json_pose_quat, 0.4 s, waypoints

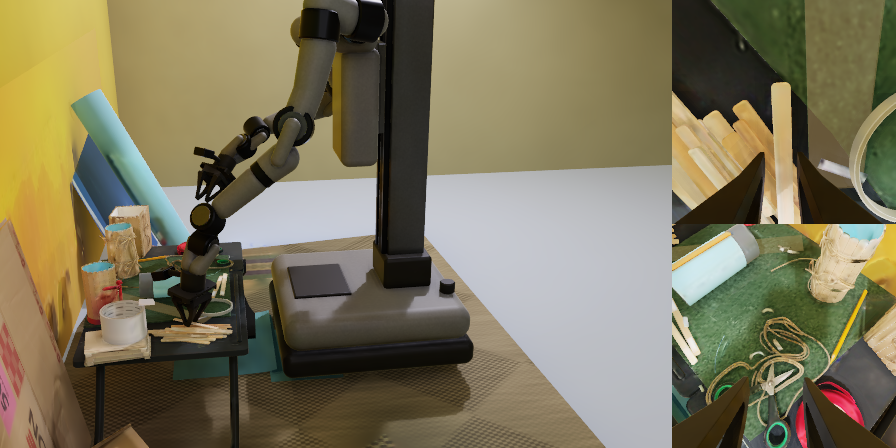R 421 -178 179, 55 53 -65, 70 -71 1, 34. L 459 237 13, 12 -9 -99, -64 -77 -1, 20. Base. Camera 372 1827 820, -15 -93 -34, -99 16 0
{"right": {"position": [0.421, -0.178, 0.179], "rotation": [0.156, -0.839, -0.346, -0.391], "gripper": 0.034}, "left": {"position": [0.459, 0.237, 0.013], "rotation": [0.021, 0.938, -0.337, 0.072], "gripper": 0.020}, "base": [0.000, 0.000, 0.000]}

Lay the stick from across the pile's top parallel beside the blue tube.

{"right": {"position": [0.421, -0.179, 0.179], "rotation": [0.150, -0.841, -0.341, -0.392], "gripper": 0.033}, "left": {"position": [0.459, 0.239, 0.014], "gripper": 0.012}, "base": [0.000, 0.000, 0.001]}
